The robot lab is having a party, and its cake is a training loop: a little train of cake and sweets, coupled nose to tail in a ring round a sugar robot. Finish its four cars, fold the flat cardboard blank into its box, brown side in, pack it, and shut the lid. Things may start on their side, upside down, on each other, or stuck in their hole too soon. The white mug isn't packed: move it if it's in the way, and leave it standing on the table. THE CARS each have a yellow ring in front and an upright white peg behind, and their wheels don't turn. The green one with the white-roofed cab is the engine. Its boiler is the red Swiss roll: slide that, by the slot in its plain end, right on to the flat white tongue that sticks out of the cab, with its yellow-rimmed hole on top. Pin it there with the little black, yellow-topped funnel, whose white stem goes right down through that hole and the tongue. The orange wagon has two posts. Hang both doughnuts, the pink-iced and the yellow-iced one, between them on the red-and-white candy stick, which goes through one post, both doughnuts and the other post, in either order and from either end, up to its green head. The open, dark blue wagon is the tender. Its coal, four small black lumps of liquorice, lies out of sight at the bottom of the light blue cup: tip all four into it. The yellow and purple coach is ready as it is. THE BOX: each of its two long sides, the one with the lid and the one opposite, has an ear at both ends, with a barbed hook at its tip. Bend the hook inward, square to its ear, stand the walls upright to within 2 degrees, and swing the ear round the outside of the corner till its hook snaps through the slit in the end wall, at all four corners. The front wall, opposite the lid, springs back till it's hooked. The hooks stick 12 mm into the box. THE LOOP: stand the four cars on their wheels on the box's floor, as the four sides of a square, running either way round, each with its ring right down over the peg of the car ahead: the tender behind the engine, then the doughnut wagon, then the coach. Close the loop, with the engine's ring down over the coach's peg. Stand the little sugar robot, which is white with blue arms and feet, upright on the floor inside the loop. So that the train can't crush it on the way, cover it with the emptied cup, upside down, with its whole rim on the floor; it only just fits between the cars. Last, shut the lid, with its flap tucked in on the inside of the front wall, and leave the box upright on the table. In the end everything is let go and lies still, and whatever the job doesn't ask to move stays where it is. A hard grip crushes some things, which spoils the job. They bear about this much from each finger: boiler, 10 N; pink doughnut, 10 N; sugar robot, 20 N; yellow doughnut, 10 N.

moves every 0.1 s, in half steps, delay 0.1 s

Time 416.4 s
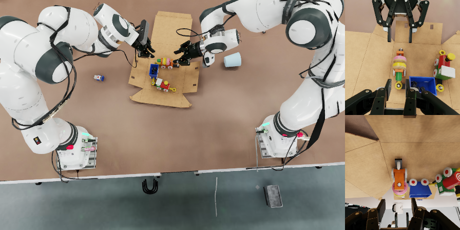C572 R498762415420559509490500401053e605635366 L470758417557582494490500401030e402628335

R497504502 L499506506
R497506502 L501504504
R497506502 L501504504
R497504502 L502504503
R497504502 L502504503
R497504502 L502504503
R497504502 L501504504
R497504502 L501504504
R522498518505490496507 L492478503496496501509
R547490532509480493507 L484452499491490502509
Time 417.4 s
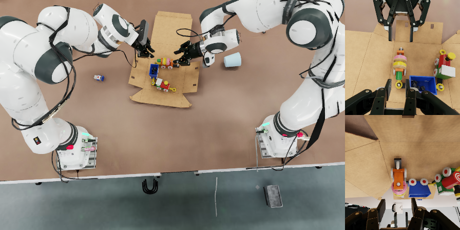C572 R498762414420559508491501400053e605635366 L470758417557582494490500400031e402628335

R565484541511476491507 L480432498488486501508
R581480546514474492500 L475430491482480499500
R592478543515472491500 L468438482478476497500
R590478534515472491500 L462456477475476497500
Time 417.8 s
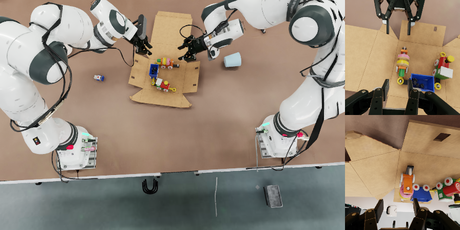C572 R505762421422563501504506400060e609634367 L467752419554584495499494400039e399626333

R590476531514470489500 L458472472473474498500
R589476530516468488500 L457478470472472499500
R583478529516470488500 L460480471474474500500
R584478533517472489500 L459480473474474500500
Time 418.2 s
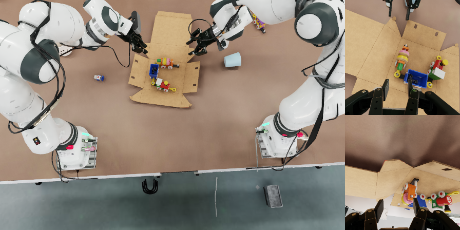C572 R518761428426567492521513403060e613632367 L460750418554584493514482403039e395624332

R585480535517470489500 L458480472474474500500
R580480534517472489500 L462480474474476500500
R580478542517470489500 L459480473473474498500
R578478546518468491500 L459480473473472498500
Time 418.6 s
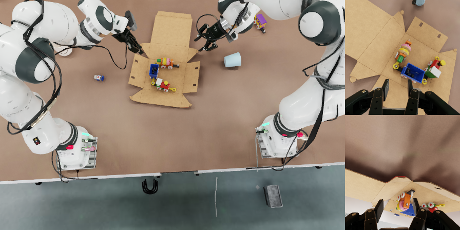C572 R531760432433573486538518409060e616631366 L454749416553584490528472408039e392623331

R571478546517470492500 L460482475475474497500
R572480550518468494500 L459482476475474497500
R576480552519466492500 L456482476473474498500
R570482552519466492500 L458482479475474497500
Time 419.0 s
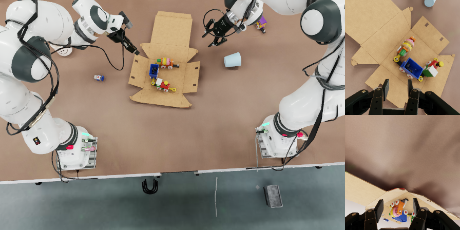C572 R543759438440578481552520417060e619631366 L448750415553584488542462418039e390622330

R572484553521466494500 L458480479475474497500
R573486555521464494500 L457480477475472497500
R568490551519464495500 L460482478475474497500
R570492554518464494500 L460482478475474497500
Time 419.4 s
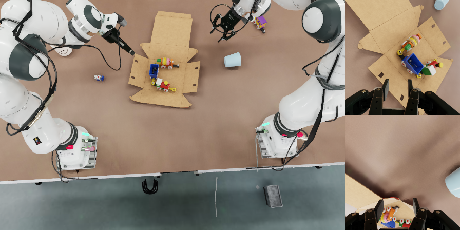C572 R556758444448583479566523429060e621631367 L442750414553583486554454430039e388621330

R571494559518462494500 L459482476473472498500
R565498558516464495500 L463482478475474497500
R567500560516464495500 L461482479475474497500
R569502563518462494500 L460482478475472497500
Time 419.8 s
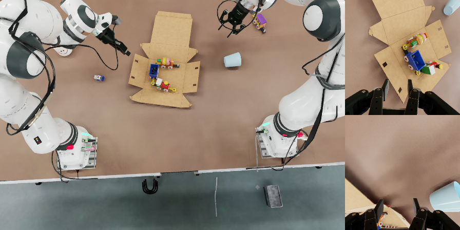C572 R568757450457588477578523443060e623632368 L436751412554583484565447445039e386621331

R565502561516464495500 L461482479478474497500
R568502561516464495500 L461482479475472497500
R571502562518462494500 L461482479475472497500
R567502560516464495500 L464482480476474496500
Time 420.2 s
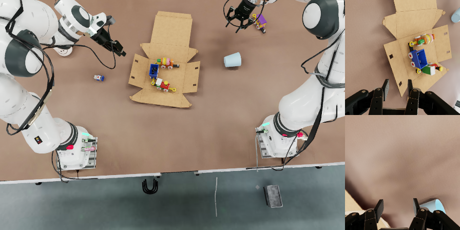C572 R580757457466592478588522458060e624633371 L430751411555582482573443462039e384621331

R567500560516462495500 L461482479476474496500
R571500562518460494500 L461484479475472497500
R567502560516462495500 L464482480478474497500
R568502561515462493500 L462484481476472496500
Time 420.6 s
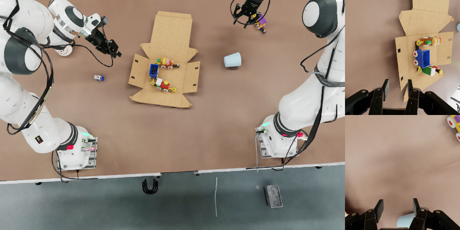C572 R590757462474594480594520473060e625635372 L424752410556581480578441478039e383620331

R571504562515460493500 L462484481475472497500
R567504560515462493500 L465484481476474496500
R569504560515462493500 L464484483478472497500
R572504563517462492500 L462488484476472498500
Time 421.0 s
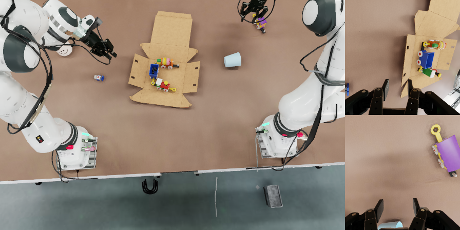C572 R603757470484597483599515493060e627636374 L417753408558579479581441499039e381620332

R568504561517464492500 L465488484478474497500
R569506566519462492500 L464488483476472496500
R571510569519460492500 L462490484475472497500
R567510567519462492500e522522521 L463492485476472498500
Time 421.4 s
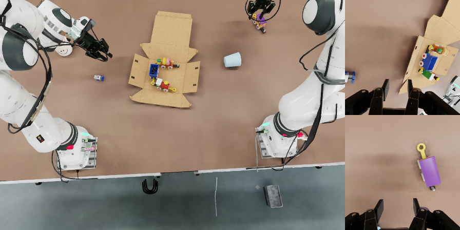C572 R613757475491599487599510508060e628638376 L412753407559578479581443515039e380620332

R571516569519462492500e524524524 L462494487476472498500
R571520569519462492500 L460496488476472498500
R566522568518462494500 L462498487476474498500
R539516553513472497500 L455502487473470501500
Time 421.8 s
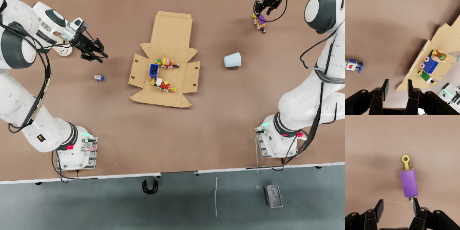C572 R627759482500600495596502527060e631639378 L406753406562576479577448536039e378620333

R515510542510482500500 L449506486468466502500e484504515
R499504531507488502500 L443510486466462501500e485506519
R491500527507490502500 L441512485466460501500
R492500526505490504500 L441514485464460500500
